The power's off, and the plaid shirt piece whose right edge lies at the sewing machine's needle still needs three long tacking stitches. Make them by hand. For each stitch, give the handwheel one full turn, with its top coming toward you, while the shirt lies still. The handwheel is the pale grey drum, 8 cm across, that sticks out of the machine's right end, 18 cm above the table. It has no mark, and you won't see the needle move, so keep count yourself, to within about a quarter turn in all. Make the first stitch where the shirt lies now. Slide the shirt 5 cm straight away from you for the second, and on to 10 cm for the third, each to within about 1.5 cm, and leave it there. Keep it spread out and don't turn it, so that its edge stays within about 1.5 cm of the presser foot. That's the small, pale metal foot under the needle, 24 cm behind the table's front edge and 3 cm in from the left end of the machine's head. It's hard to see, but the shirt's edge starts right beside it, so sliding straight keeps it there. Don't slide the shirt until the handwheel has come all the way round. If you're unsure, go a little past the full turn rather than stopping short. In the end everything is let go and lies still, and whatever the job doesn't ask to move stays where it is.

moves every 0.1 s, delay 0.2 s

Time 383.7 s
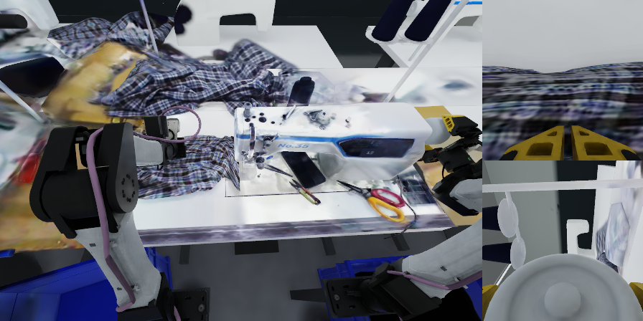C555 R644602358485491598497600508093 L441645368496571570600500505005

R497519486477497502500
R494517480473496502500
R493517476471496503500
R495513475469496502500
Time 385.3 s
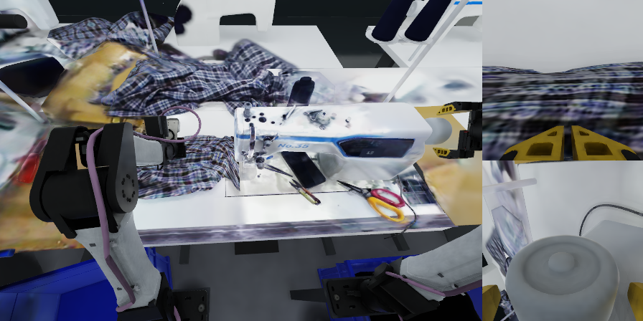C555 R644602352485577562503563422094 L441645368496571570600500505005

R499514494482500500500
R500511495485501500500
R502508499488501500500
R502507502491500500500
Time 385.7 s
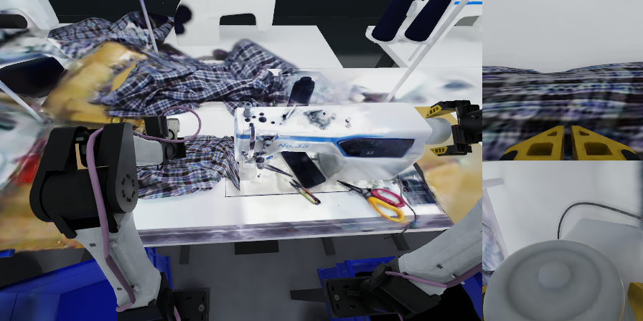C555 R643605353486589543504544410094 L441645368496571570600500505005

R501506503493500500500
R502506505494500500500
R502505505495500500500
R502504503497501500500
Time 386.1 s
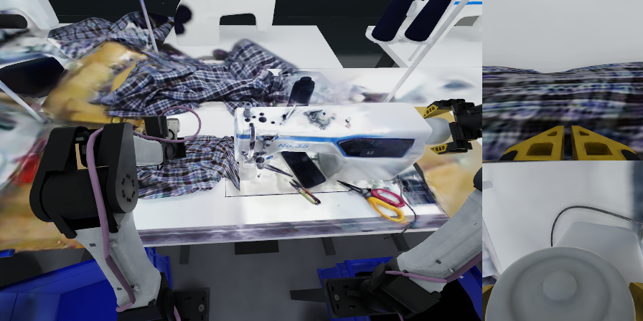C555 R644606355487592537506538408094 L441645368496571570600500505005

R502504500
R502503499
R502503499
R502503500
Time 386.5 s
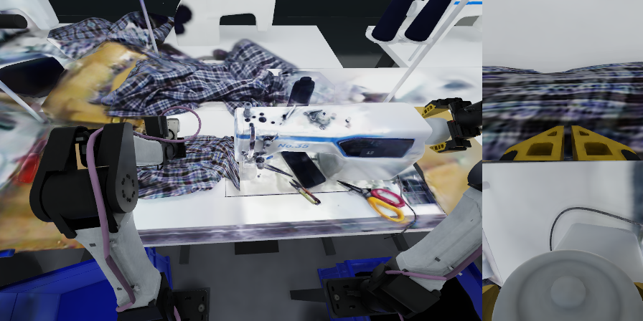C555 R644606356488593535507536407094 L441645368496571570600500505005

R502503500
R502503500
R502502501 L501501501
L501501501
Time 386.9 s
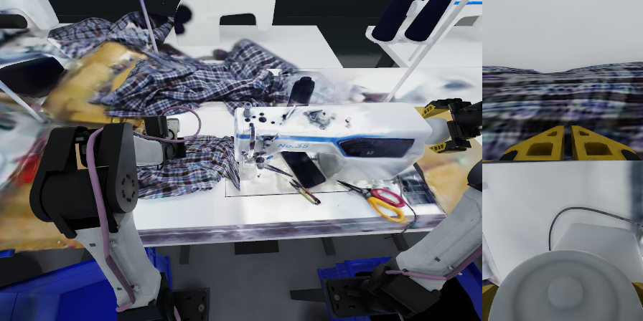C555 R644607355488593534506535407094 L441645368496571570600500505005

L502501501
L502501501
L502501501
L502501501
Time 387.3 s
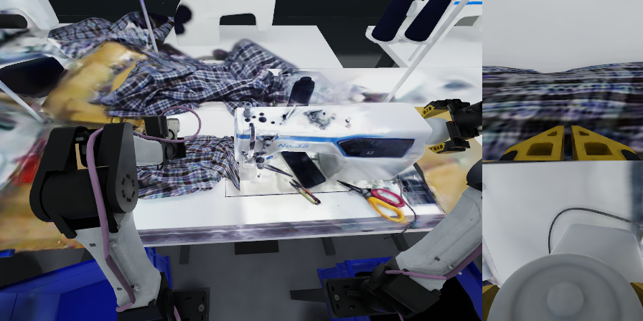C555 R644607356487593534506535407094 L441645368496571570600500505005

R500500500500500500472 L502501501
R500501501500499500472 L502501501
R500500501505499500485 L502501501
R500498502511500501492 L502501501
R498498504518499501492 L502501501
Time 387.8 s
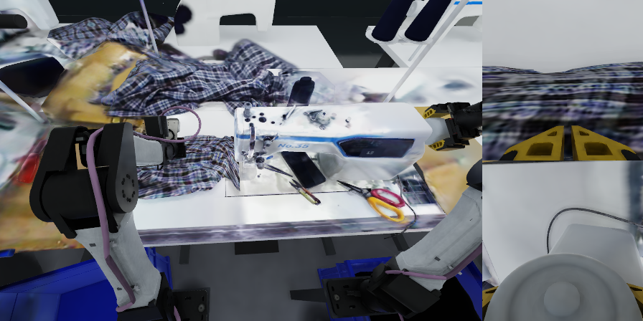C555 R644608355488593534505534406075 L441645368496571570600500505005

R499497506522499501492 L502501501
R499497506525499501490 L502501501
R499496506527499501490 L502501501
R499496506529499501490 L502501501
